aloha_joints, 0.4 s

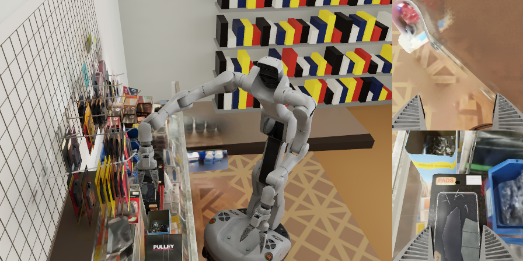R joints 11 -44 -55 -67 12 -56 60, 695 -279 131, 29 28 -91, 71 -70 1, 79. L joints 69 -1 -1 -102 1 54 1, 437 241 -181, 49 3 -87, 3 -100 -2, 119. Base. Camera 1581 788 1446, -64 -53 -56, -64 77 0
[1.197, -0.014, -0.016, -1.785, 0.014, 0.946, 0.015, 0.99, 0.200, -0.760, -0.952, -1.176, 0.215, -0.979, 1.052, 0.66, 0.000, 0.000, 0.000]

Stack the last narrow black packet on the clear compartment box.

[1.197, -0.014, -0.016, -1.785, 0.014, 0.946, 0.015, 0.99, 0.195, -0.759, -0.952, -1.173, 0.217, -0.976, 1.048, 0.61, 0.000, 0.000, 0.000]
